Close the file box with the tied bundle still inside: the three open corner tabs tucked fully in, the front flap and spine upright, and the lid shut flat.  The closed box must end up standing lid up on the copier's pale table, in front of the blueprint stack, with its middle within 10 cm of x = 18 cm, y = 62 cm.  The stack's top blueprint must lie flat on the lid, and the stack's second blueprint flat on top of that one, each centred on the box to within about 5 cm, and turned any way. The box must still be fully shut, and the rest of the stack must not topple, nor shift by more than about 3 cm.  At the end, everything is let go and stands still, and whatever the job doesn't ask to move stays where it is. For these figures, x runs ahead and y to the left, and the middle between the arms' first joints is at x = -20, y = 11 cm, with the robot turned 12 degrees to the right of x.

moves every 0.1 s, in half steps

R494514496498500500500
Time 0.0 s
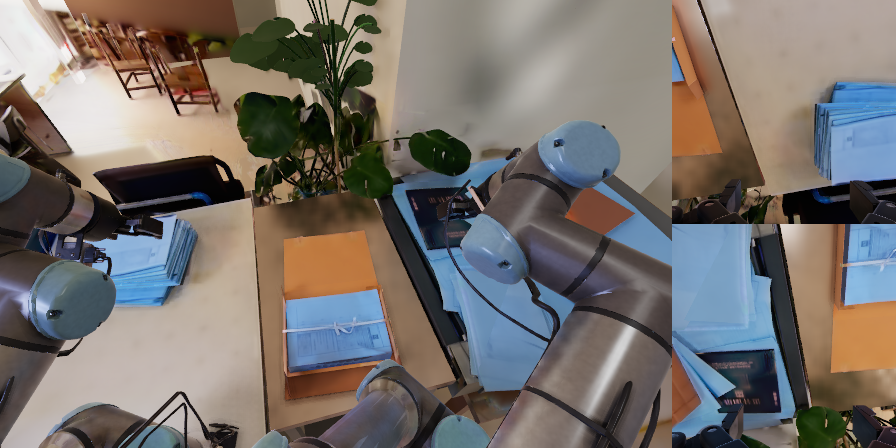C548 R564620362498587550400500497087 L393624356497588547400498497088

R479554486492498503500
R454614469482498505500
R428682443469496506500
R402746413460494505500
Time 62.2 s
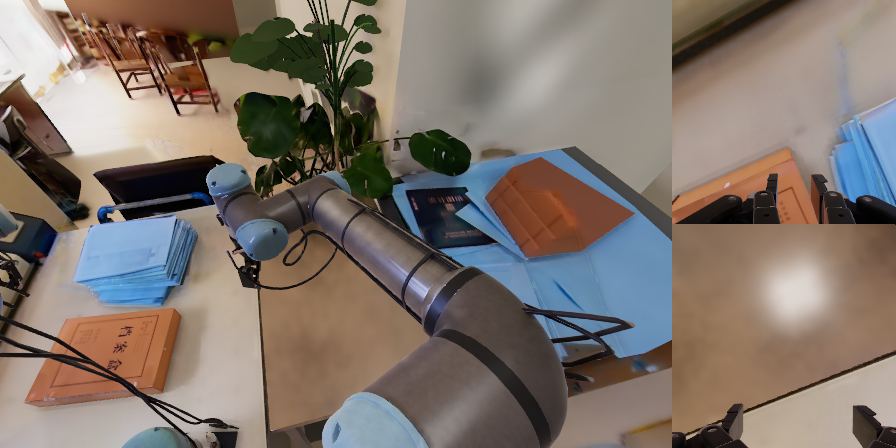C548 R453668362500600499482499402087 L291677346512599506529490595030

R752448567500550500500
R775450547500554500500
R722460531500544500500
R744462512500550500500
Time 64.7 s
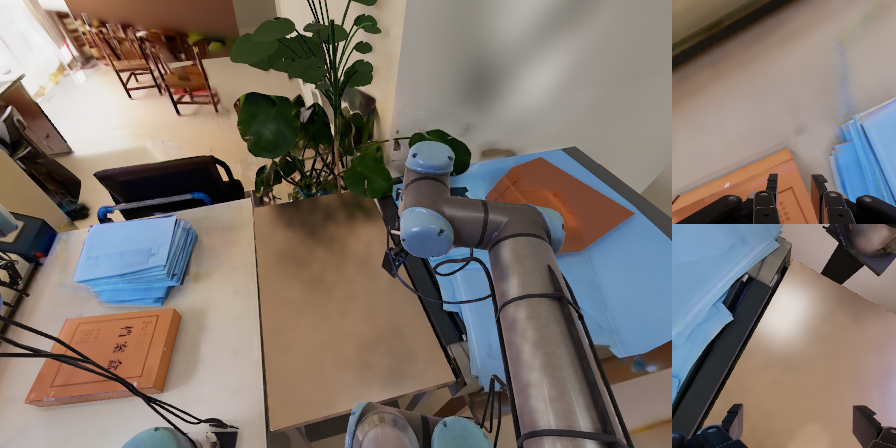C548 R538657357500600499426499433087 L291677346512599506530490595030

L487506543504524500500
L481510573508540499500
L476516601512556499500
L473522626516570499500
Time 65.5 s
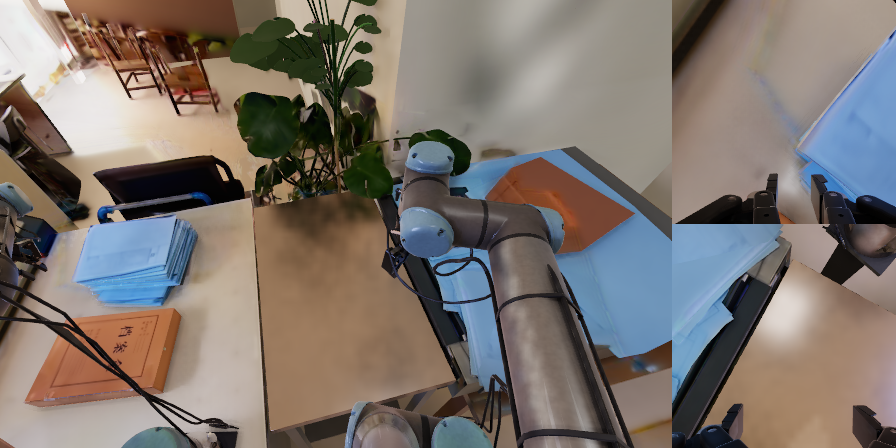C548 R538657357500600499426499433087 L285681369516598510568482571030

L487552674524596500500
L492554664524592500500
L497554650524586502500
L500552632522576502500
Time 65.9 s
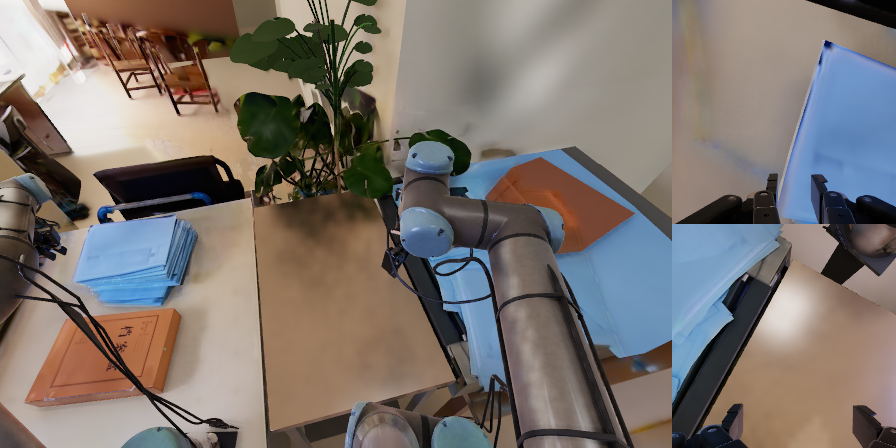C548 R538657357500600499426499433087 L284686390521597513590476538030

L504544609518562501500
L504534579514546501500
L504524550508530501500
L504516530504518500500
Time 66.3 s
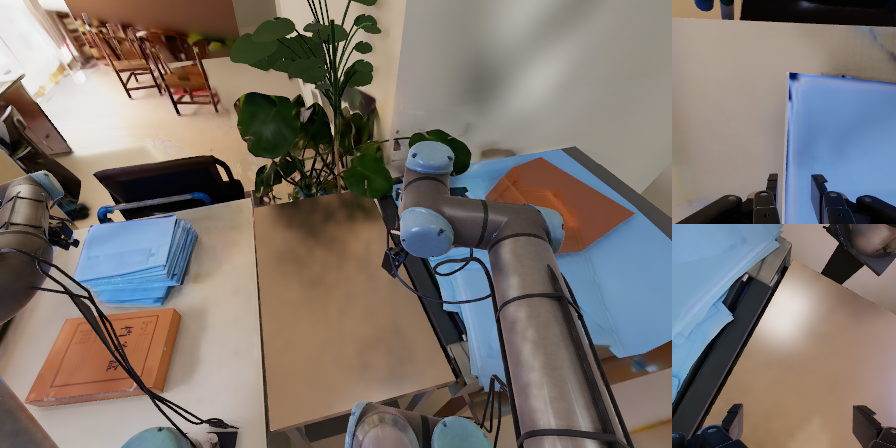C548 R538657357500600499426499433087 L284691402523596515596475512030

L503510516502508500500
L503506508
L504504504
L502504502
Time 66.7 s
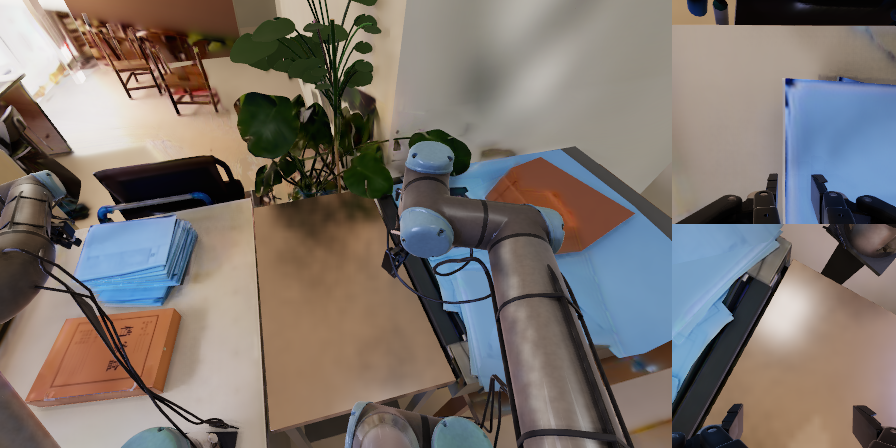C548 R538657357500600499426499433087 L284692404524596515596475509030

L502504502
hold
hold
hold
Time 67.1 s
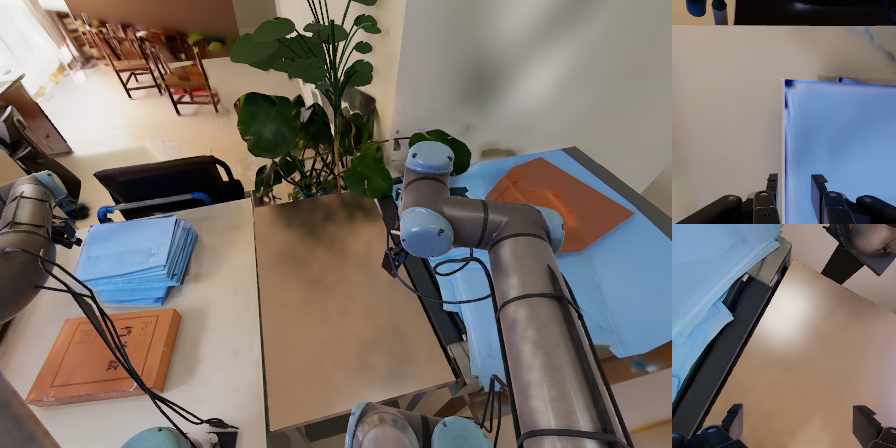C548 R538657357500600499426499433087 L284693404524596515596475509030

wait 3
L500502498
L498504498
L498506500
L498506500
L498508500
L498508500
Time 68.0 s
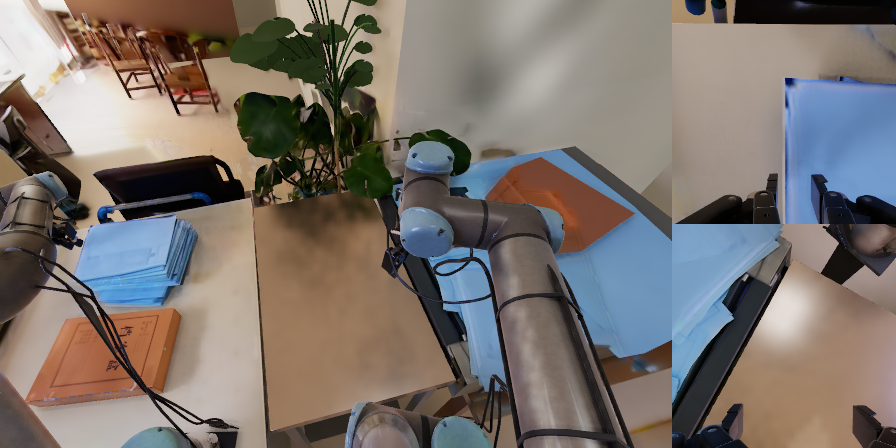C548 R538657357500600499426499433087 L284693404524596515596475509030

L498508500
L496508500
L496508500
L496508500
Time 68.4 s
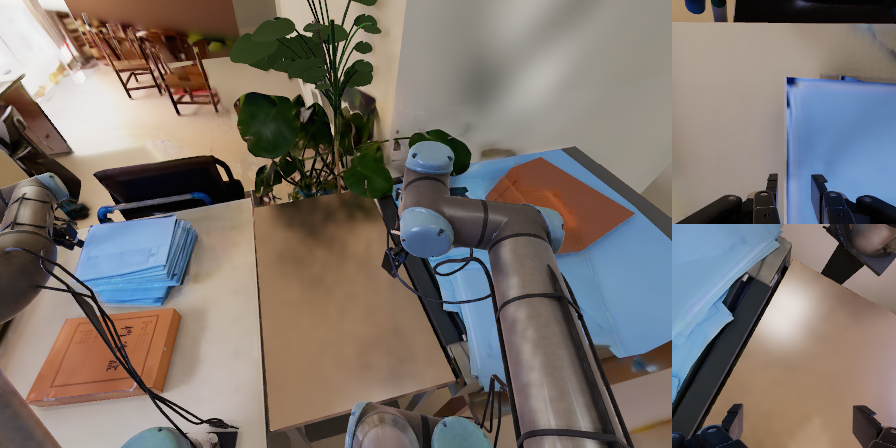C548 R538657357500600499426499433087 L284694404524596515596475509030

L496508498
L496508498
L496508498
L496508498
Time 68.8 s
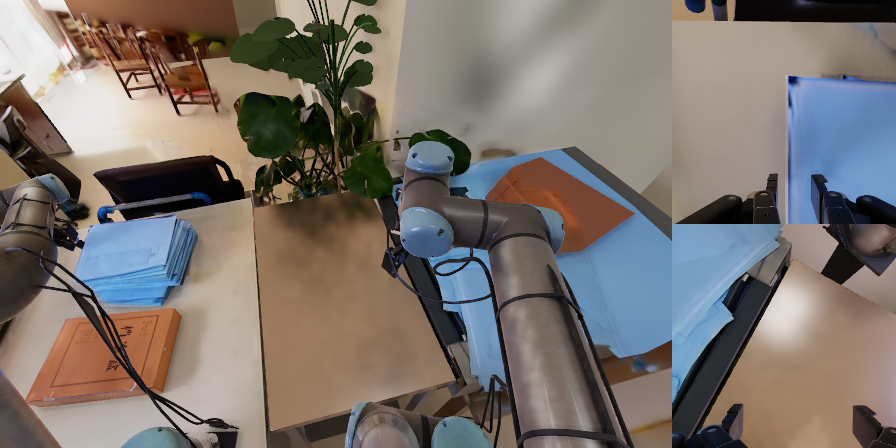C548 R538657357500600499426499433087 L284695404524596515596475509030

L496508498
L496508498
L496508498
L496508498
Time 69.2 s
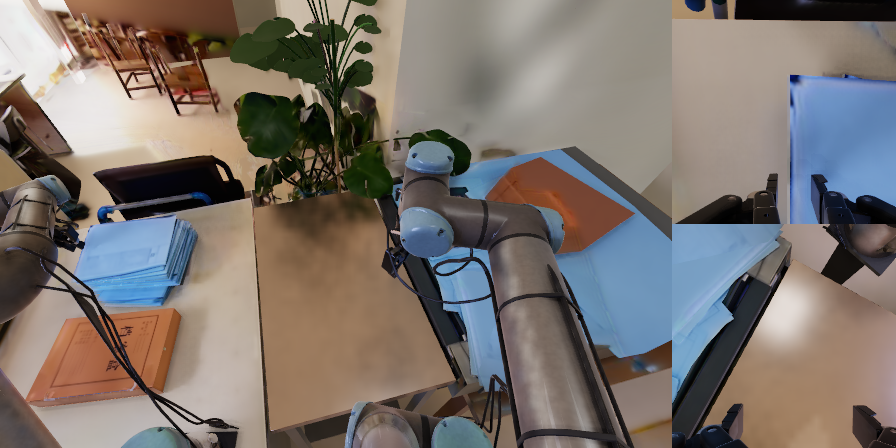C548 R538657357500600499426499433087 L284696404524596515596475509030

L496508500500502500500
L496508500
L496508500
L496508500
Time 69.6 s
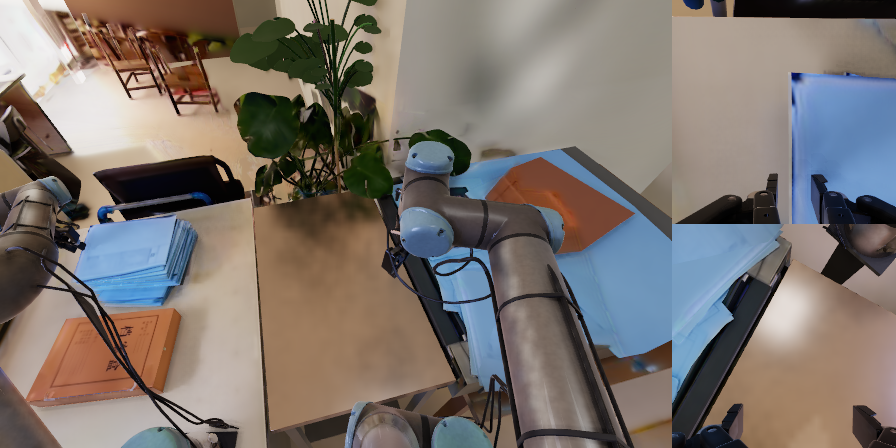C548 R538657357500600499426499433087 L284698404524596515596475509030

L496506500
L494506500
L494506500
L496506498
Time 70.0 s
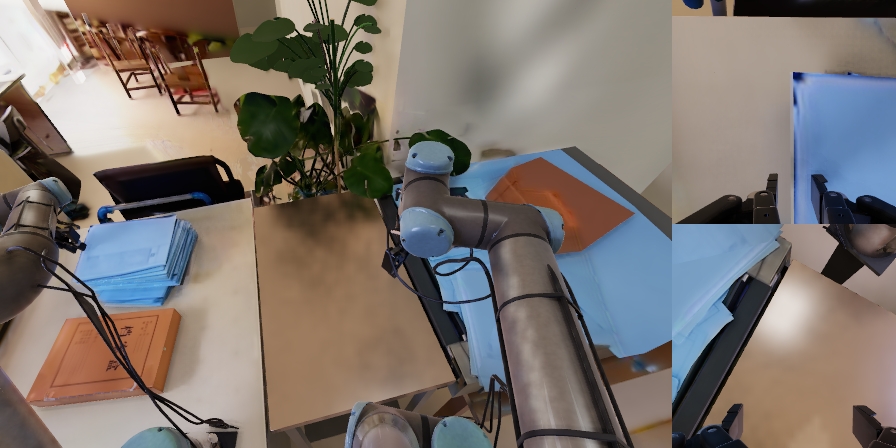C548 R538657357500600499426499433087 L283698404524596515596475508030

L496506498
L496508498
L498506498
L498506498
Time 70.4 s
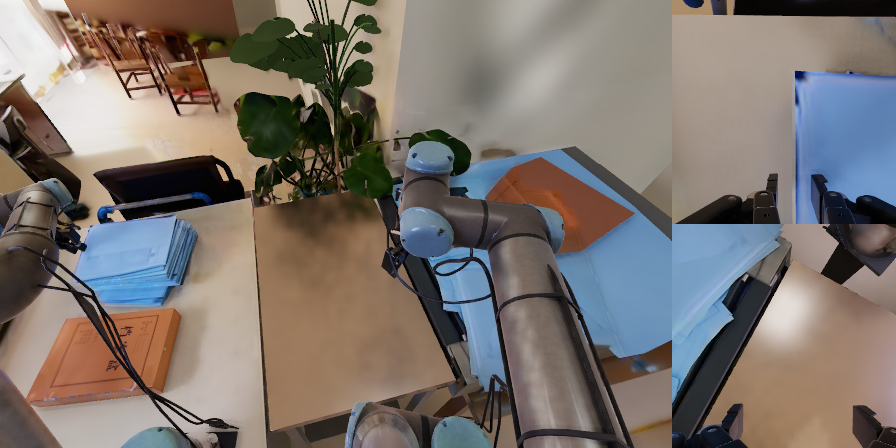C548 R538657357500600499426499433087 L283699404524596515596475508030

L498506498
L498508498
L496506500
L496506500
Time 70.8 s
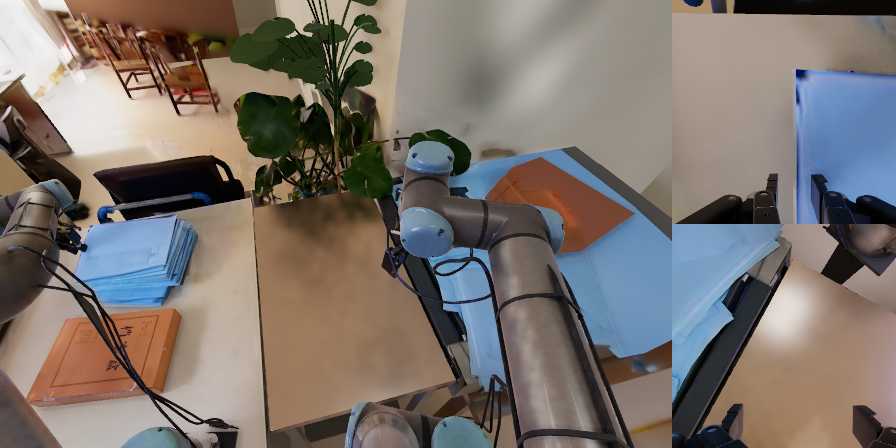C548 R538657357500600499426499433087 L283700404524596515596475508030

L496506500
L498506498
L498504498
L498506498
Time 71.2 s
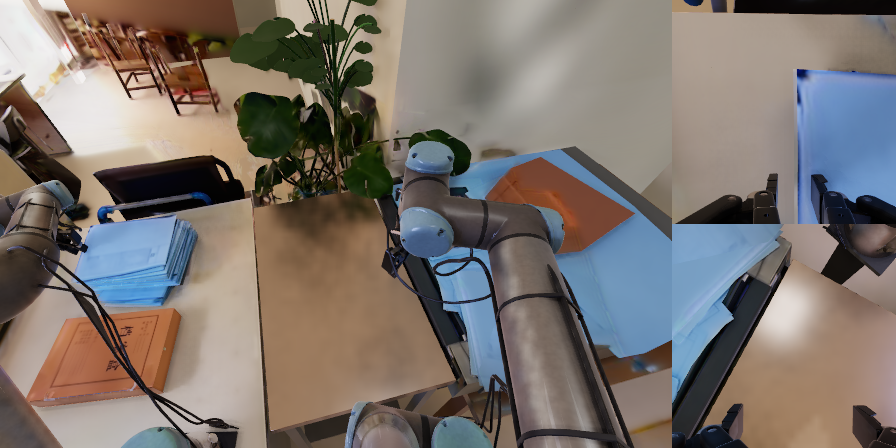C548 R538657357500600499426499433087 L283701404524596515596475508030

L498506498
L500500500
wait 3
L502498500
L504498500
L516496501
L528496504
L538494505
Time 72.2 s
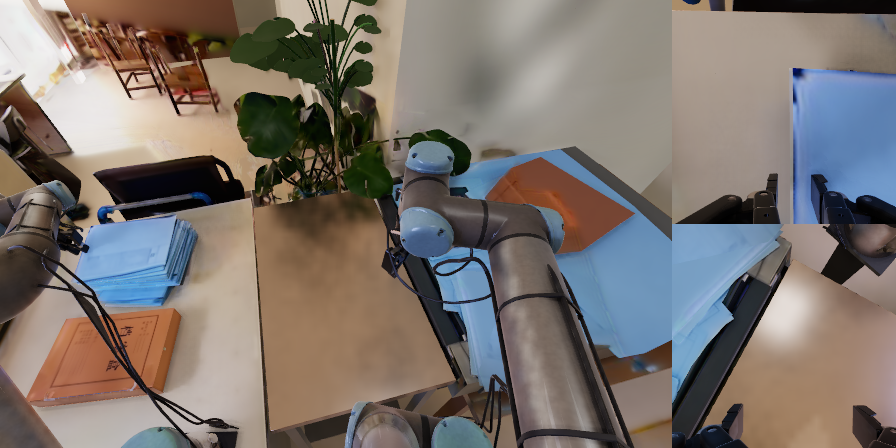C548 R538657357500600499426499433087 L284701404524596515596475509030

L544492505
L548492506
L550492506
L546492505
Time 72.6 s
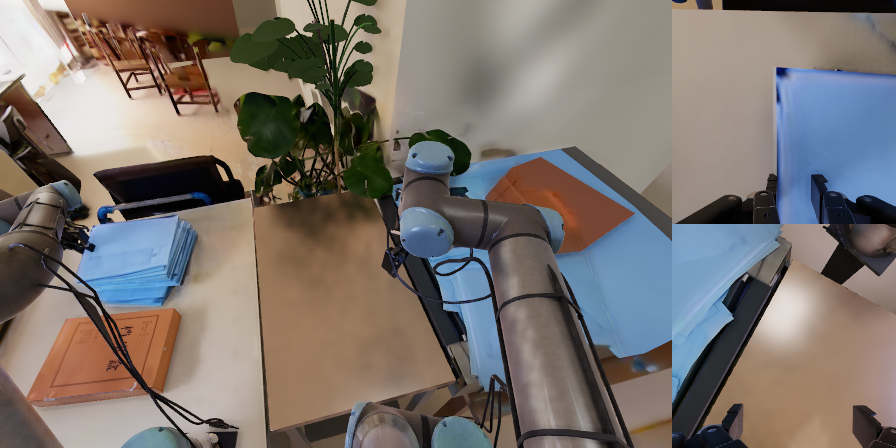C548 R538657357500600499426499433087 L290700405524596515596475509031

L546492507
L546492507
L548492508
L550492508
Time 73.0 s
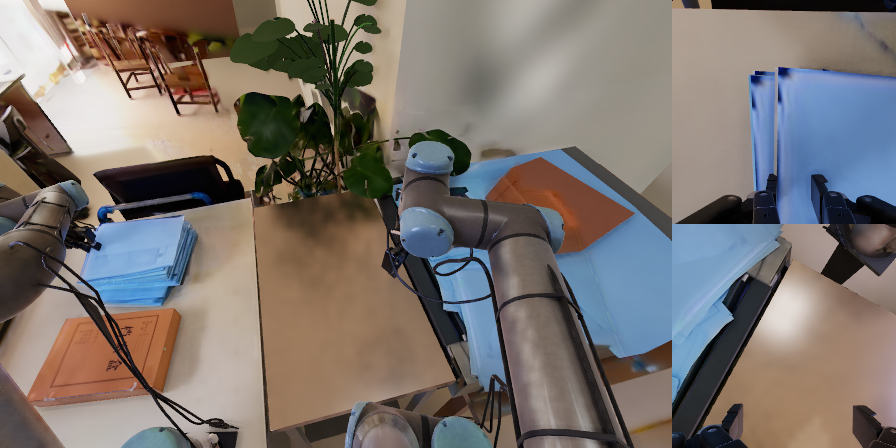C548 R538657357500600499426499433087 L295700405524596515596475509031

L550492506
L550492506
L546492505
L534480505
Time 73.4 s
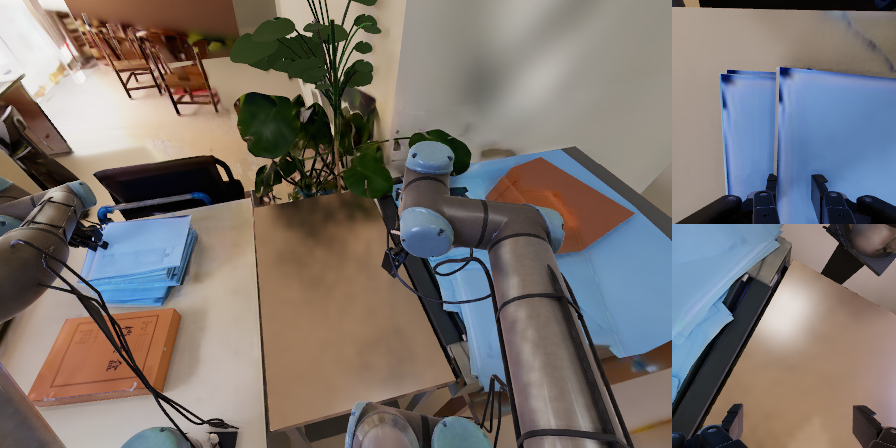C548 R538657357500600499426499433087 L301699406524596514596475509031

L522466504
L540430507499498516508
L562394509496496532508
L583368510492494548517
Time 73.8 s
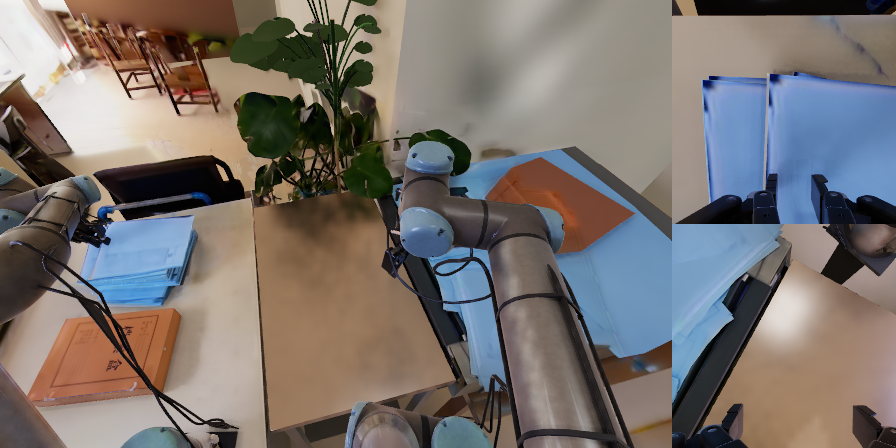C548 R538657357500600499426499433087 L306692407519597514597480509035

L597350511492494558517
L577380510495494546516
L581376510494494548515
L585370510494494550507
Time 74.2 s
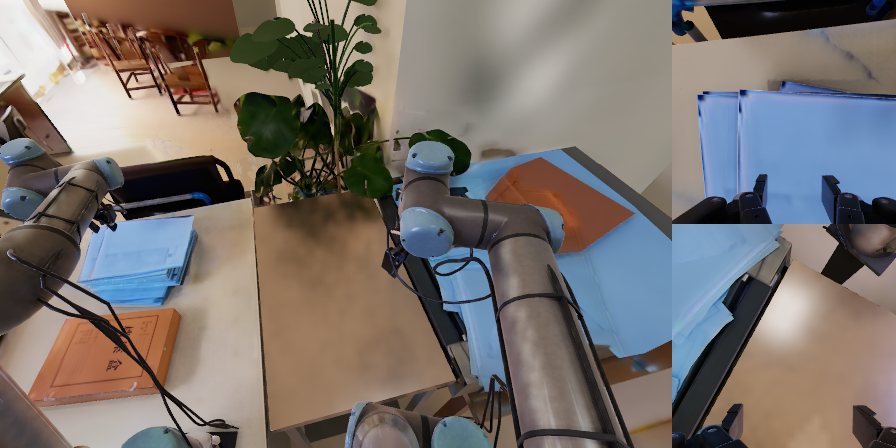C548 R538657357500600499426499433087 L315679408500599511599499512048

L568396507495496540506
L550424504496496530500
L528454502499498518500
L514474501499500510500
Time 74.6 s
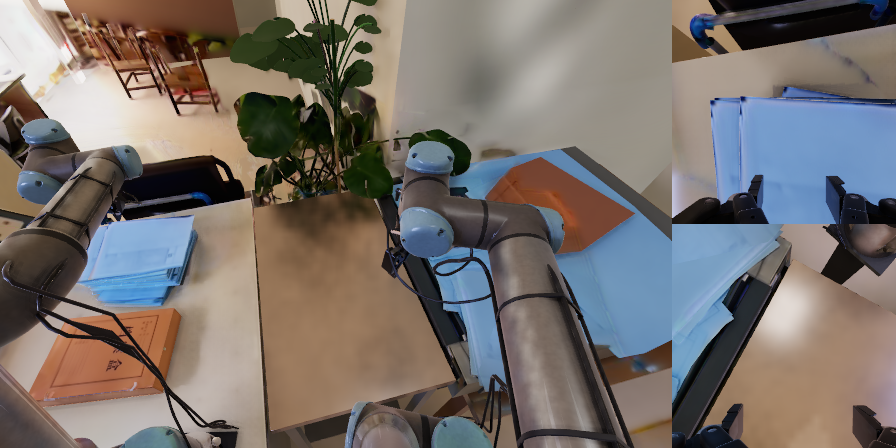C548 R538657357500600499426499433087 L323667409484598508598515514054

L506486500
L502492500
L500494500
hold
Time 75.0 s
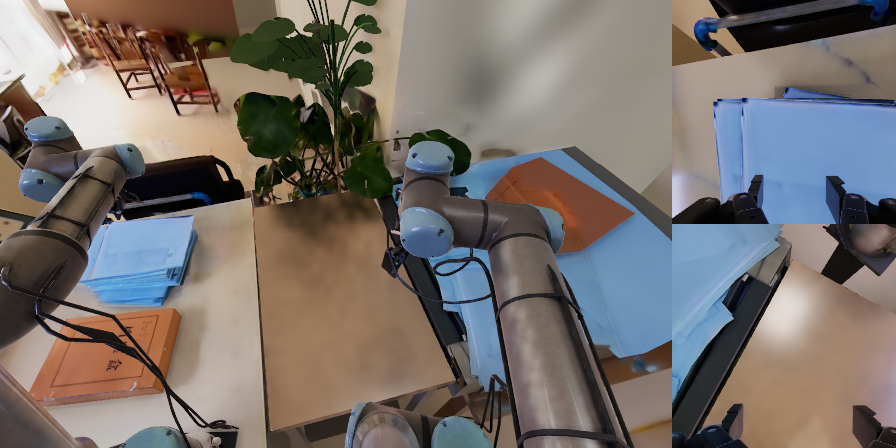C548 R538657357500600499426499433087 L324666409482598508598517513054

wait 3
L504506500498498500500
L518518499494494502500
L538534497485490507500
L564552497477486512500
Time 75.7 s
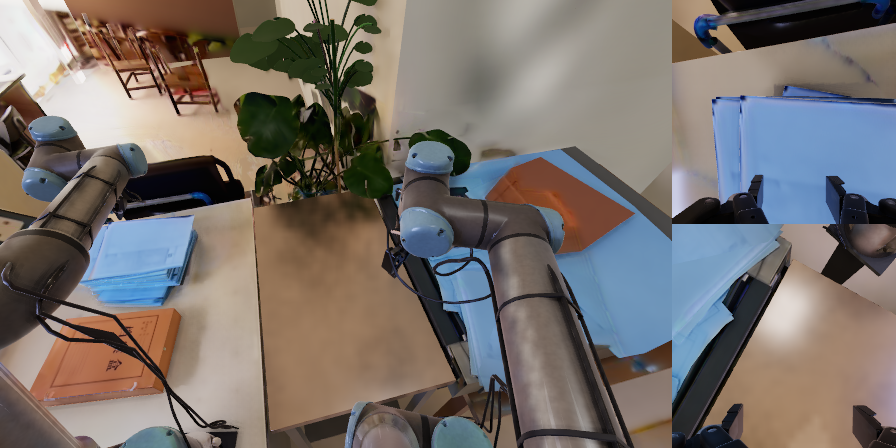C548 R538657357500600499426499433087 L326667409481598506597518515054

L589570491466482522500
L609580488461478533500
L625580485457478545500
L636576484458480557500
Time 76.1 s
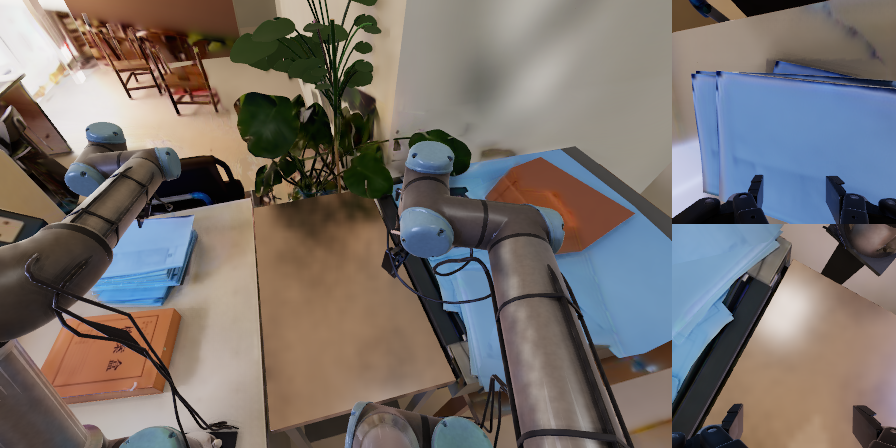C548 R538657357500600499426499433087 L336674408472596491594529519054

L642564484463484567500
L643550491470492578500
L644534499480500585500
L644518509489508587500
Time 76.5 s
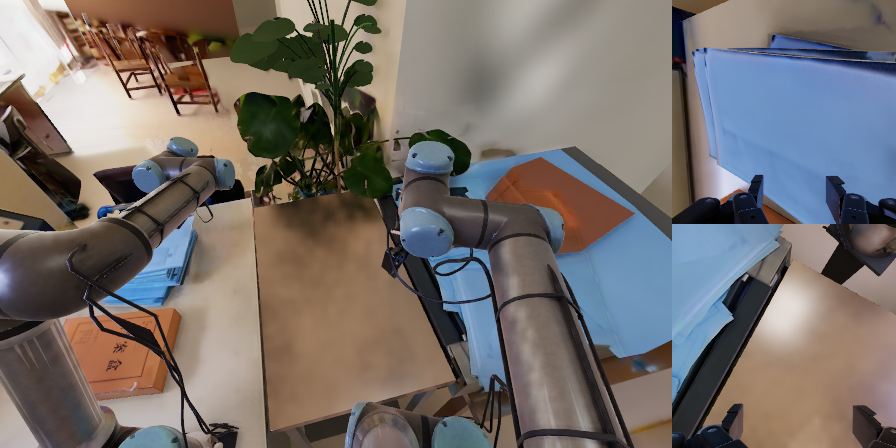C548 R538657357500600499426499433087 L353682406448582474580557518054

L643506519498518586500
L640496528506524581500
L634490534511530571500
L622488535514532561500
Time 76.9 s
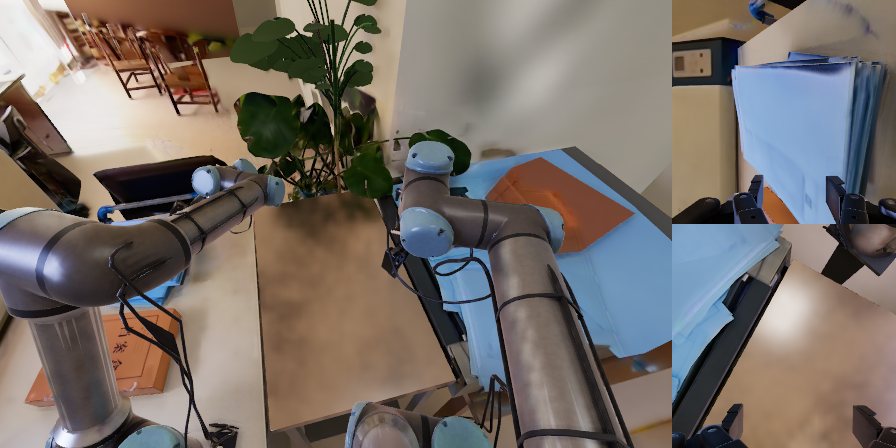C548 R538657357500600499426499433087 L371682409419556480554583512054

L604490532514530549500
L578494526511524535500
L553496516508516523500
L531500510505510512500
